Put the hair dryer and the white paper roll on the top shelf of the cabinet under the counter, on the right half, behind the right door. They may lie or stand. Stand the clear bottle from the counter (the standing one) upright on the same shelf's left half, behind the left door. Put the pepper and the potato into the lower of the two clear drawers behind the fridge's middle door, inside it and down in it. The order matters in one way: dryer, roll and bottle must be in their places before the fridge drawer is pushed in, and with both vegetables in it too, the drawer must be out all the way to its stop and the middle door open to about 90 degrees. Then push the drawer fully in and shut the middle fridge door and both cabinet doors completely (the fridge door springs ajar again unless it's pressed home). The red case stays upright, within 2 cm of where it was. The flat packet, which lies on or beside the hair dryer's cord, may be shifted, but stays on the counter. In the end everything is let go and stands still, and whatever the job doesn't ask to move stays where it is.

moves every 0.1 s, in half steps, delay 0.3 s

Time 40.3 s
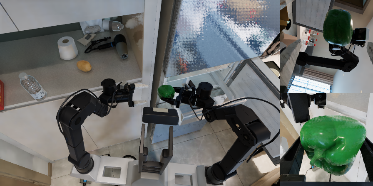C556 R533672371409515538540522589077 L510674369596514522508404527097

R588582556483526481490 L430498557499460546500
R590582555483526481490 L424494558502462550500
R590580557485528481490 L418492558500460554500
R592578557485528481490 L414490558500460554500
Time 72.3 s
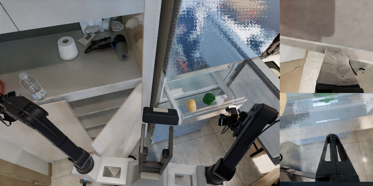C556 R629737375490560580599500513000 L349704365470574560590501543000

L509532411479472484500
L509530399479468484500
L502530390481466485500
L497530384483466489500
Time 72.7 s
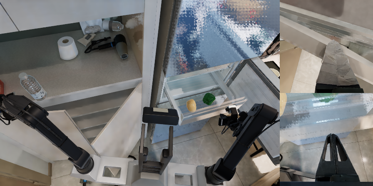C556 R629737375490560580599500513000 L350706357471584545584500555000

L489530384485468491500
L485528385487470491500
L482524393489474493500
L479520401492478495500
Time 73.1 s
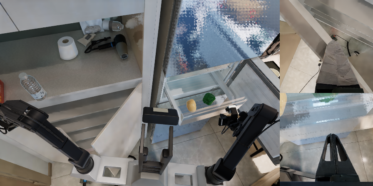C556 R629737375490560580599500513000 L350707343468588536574499568000

L473516412494482496500
L468508416496484498500
L465502428496488500500
L465502434496488500500
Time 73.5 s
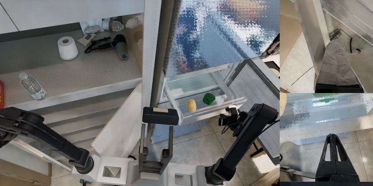C556 R629737375490560580599500513000 L347710325467590528564499577000

L466502442496490502500
L466502448498492502500
L466500450498494502500
L464500449496494502500
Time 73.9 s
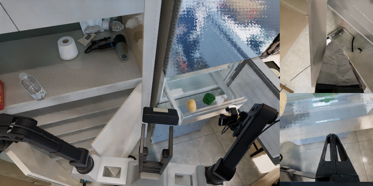C556 R629737375490560580599500513000 L342710314467591526559498581000

L466500452496492502500
L469500454496492502500
L478500468496494502500
L486500479496496502500
